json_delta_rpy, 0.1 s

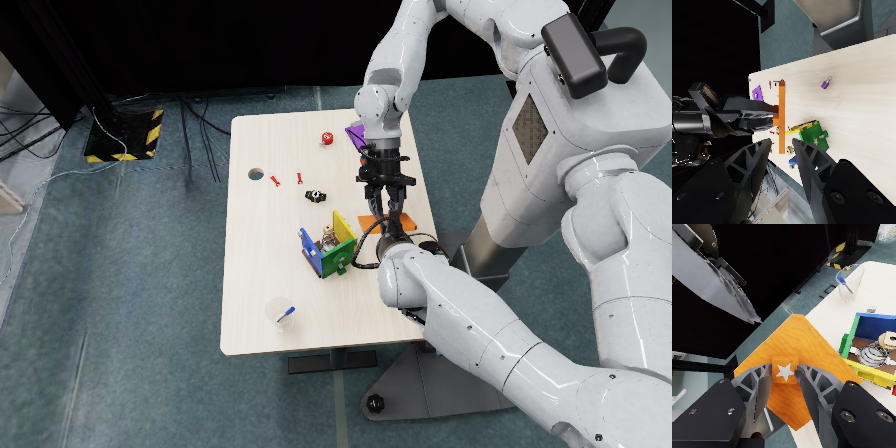R 271 -21 237, 0 70 -71, 71 -50 -49, 30. L 290 47 279, 0 -70 -71, 0 71 -70, 25. Camera 428 470 1071, -4 -50 -86, -100 9 0

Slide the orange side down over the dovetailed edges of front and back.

{"right": {"position": {"x": -0.1, "y": -0.2, "z": -0.3}, "grip": 0.00}, "left": {"grip": 0.33}}
